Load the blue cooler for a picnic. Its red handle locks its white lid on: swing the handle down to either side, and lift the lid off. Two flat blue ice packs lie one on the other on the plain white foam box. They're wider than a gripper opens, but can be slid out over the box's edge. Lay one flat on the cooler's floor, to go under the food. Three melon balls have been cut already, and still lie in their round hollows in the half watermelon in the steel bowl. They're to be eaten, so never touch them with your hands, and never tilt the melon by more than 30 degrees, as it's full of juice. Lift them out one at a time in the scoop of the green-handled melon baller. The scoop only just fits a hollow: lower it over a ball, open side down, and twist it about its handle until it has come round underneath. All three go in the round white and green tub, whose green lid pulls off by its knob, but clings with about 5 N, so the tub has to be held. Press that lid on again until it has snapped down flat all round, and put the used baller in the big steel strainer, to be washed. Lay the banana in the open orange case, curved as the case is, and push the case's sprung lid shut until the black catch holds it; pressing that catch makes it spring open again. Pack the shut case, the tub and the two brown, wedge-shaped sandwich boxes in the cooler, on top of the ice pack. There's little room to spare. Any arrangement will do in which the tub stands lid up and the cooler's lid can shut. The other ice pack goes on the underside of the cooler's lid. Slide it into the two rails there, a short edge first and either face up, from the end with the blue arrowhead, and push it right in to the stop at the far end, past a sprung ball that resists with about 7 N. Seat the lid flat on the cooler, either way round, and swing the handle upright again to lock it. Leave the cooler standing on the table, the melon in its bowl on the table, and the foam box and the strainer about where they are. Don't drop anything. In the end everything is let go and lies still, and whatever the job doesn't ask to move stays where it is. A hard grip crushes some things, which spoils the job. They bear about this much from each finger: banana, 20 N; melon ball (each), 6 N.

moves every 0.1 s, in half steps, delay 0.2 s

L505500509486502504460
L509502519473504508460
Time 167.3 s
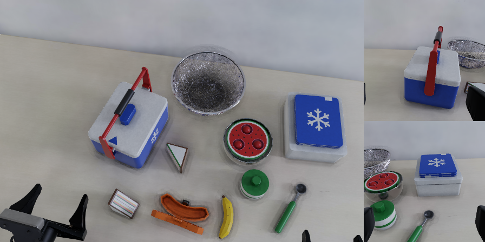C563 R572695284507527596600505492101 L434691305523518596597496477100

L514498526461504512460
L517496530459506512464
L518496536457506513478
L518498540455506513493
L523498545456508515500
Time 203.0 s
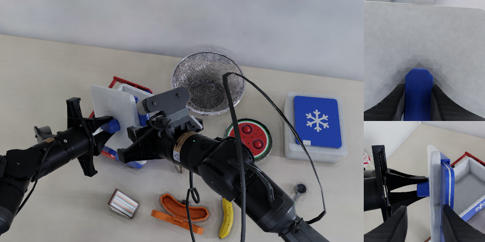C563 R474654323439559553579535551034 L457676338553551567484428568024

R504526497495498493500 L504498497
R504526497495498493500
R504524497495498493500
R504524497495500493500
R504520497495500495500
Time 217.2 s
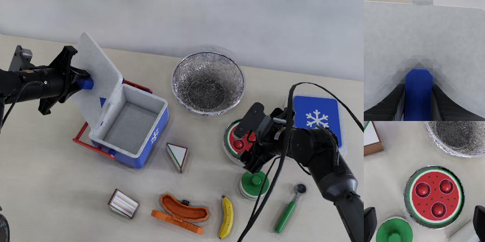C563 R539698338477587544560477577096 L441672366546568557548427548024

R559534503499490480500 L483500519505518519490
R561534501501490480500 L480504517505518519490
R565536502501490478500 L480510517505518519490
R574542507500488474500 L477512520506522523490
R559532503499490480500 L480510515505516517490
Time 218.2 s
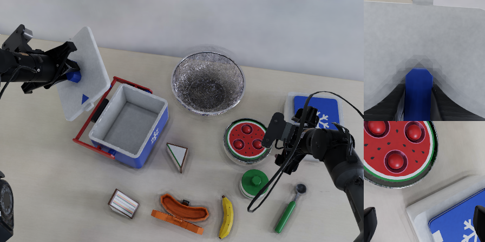C563 R565714345496589546539459582096 L432678374540577550576442530024

R563534503501490478500 L477526506503520520490
R574540507500488476500 L475532506501524522490
R557530501499490480500 L480526503501518518490
R557530501499490480500 L476534502501522520490
R561534505501490478500 L470546501500526524490
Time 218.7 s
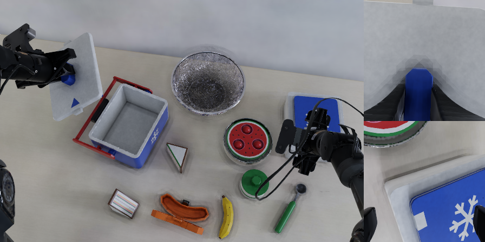C563 R577722348505588548527453584096 L427685376536581546585451520024

R557530503499492480500 L472542500502524524490
R538518496498494488500 L466552501500526528490
R517504489497498494500 L460560502501530530490
R506498489 L468546503502524524490
R502498488 L464552501500526526490
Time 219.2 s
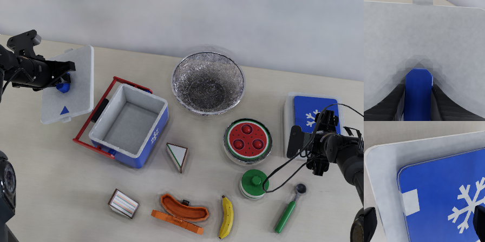C563 R586727350511586549517450585096 L422695376530586540594465504024

R502498488 L460560502500528528490
R502498488 L469546499499522522490
R502498488 L465556499498524527490
R500496490 L459564498499528531490
R501494494 L469548499500524524490
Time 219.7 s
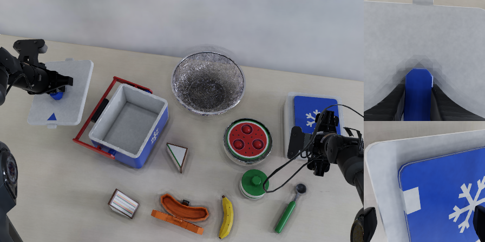C563 R586728350511587549517450585096 L415706377523590536597480489024

R502494498 L471558498497524523490
R502496498 L471566498498524525490
L475556498499522522490
L481560497498518516490
L489560496498514512490
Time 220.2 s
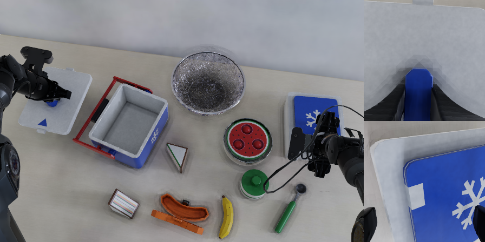C563 R587727349512587548518451585096 L409718378514593533596495474024

L493546497499510508490
L497542494499506506490
L499538494499504504490
L499536496
L501526496
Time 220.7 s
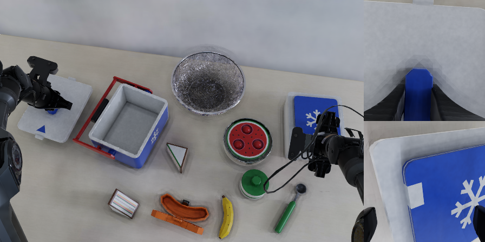C563 R587727349512587548518451585096 L407728378511594532595499470024

L503522493
L505518493
L505520495
L505522495
L505522493
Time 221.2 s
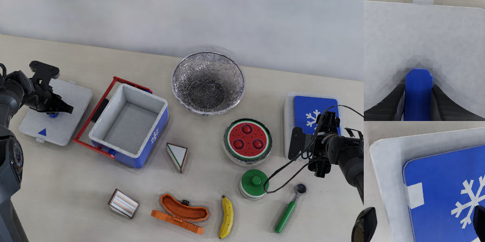C563 R587727349512587548518451585096 L406732378510594532595500470024

L507522493
L507514493
L507508493
L507504493
L507504493
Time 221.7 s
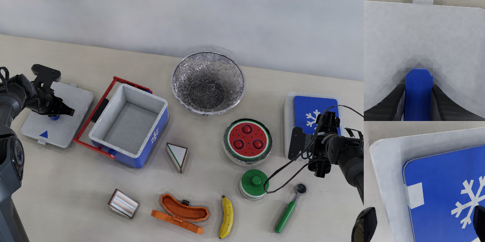C563 R587727349512587548518451585096 L406735378510594532595500470024

L507504493
L507504493
L505502495
L504498497
hold
hold
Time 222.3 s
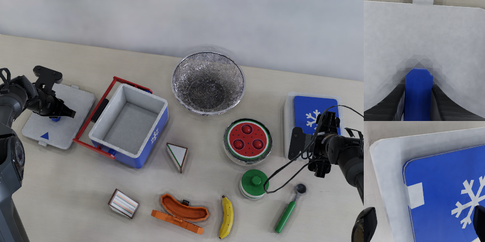C563 R587727349512587548518451585096 L407736377511594531595500468024

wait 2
R500516500
R500530502
R501540504
R499546504
R498536486
R497526468
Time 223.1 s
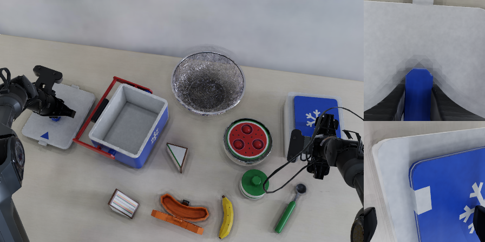C563 R587730349512587549518450585096 L407736377511594532595500468024

R494526450
R493526440492500501500
R492526436492500501500
R492526436492500501500
R494526434490500502500
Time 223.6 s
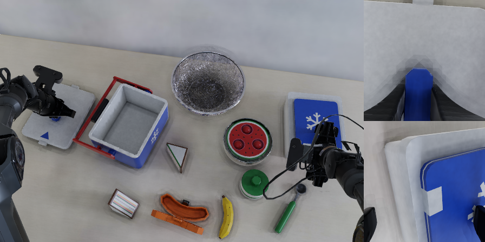C563 R586731344512585552517447583097 L407736377511594532595500468024

R494526434490500502500
R492524434490500502500
R492526432490500502500
R494526448490500502500
R495524466490500502500
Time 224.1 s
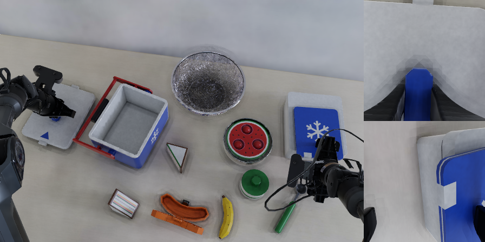C563 R585731333512584552516446583097 L407736377511594532595500468024

R496506476490502503494
R497488478490502503494
R498482484500500500460
R499480496514496496460
R503484510529494490465
